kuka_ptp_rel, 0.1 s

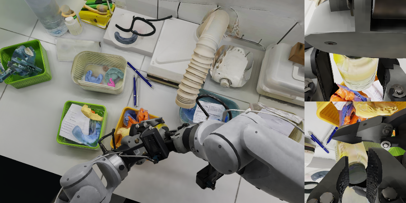R joints -22 -58 16 -115 168 -32 -71, 316 35 181, 5 45 -89, -72 64 28, 15. L joints 117 -87 -75 -127 123 -28 -10, 338 56 149, 78 -52 -35, -63 -66 -41, 36. Camera 210 48 891, 25 7 -97, 26 -97 0

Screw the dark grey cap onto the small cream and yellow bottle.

R: PTP_REL {A1 -0.01, A2 -0.02, A3 -0.07, A4 -0.04, A5 0.10, A6 -0.01, A7 -0.15}
R: GRIP(35.1)
L: PTP_REL {A1 -0.02, A2 -0.03, A3 -0.10, A4 0.00, A5 0.04, A6 0.04, A7 -0.02}
L: GRIP(0.0)
